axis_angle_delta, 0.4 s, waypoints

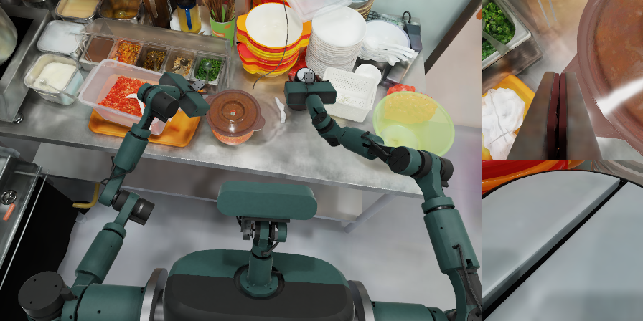R 763 -148 120, 87 7 -48, 9 -100 1, 86. L 661 185 136, 53 -41 -74, -71 -70 -11, 0. Camera -4 42 1100, 41 1 -91, 6 -100 2

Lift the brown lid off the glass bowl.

right position: -3.8 0.0 5.4; rotation: -0.81 -0.31 0.50 1.8
left position: 0.0 0.0 0.0
